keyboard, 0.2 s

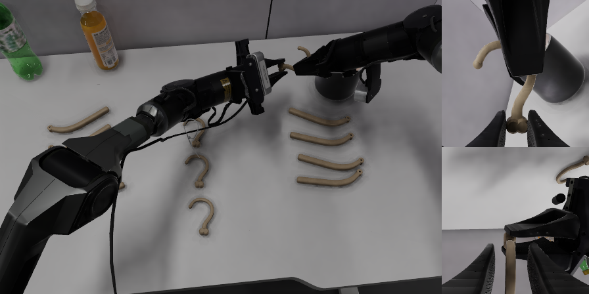R 162 574 498, -72 65 26, -59 -36 -72, 26. L 115 597 514, 84 20 51, 24 71 -67, 17. Camera 714, 0 87 49, 100 0 0

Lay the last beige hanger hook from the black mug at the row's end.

R> d6 r1 s4 i7 q8 l6 L> x17
